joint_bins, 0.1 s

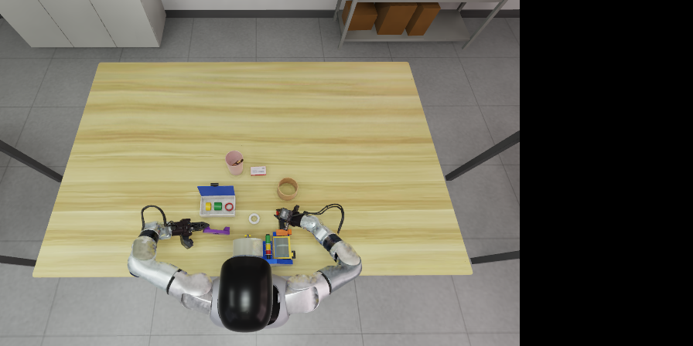R joints -40 -64 69 5 40 -8 25, 295 -98 61, 39 71 -58, -92 33 -21, 16. L joints -63 78 -104 23 62 -38 57, 238 178 89, 22 -84 -49, -1 -51 86, 12. Camera 14 -26 1101, 40 0 -92, 0 -100 0

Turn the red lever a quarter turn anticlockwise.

134 137 124 149 137 109 143 6 128 128 128 128 128 128 128 14
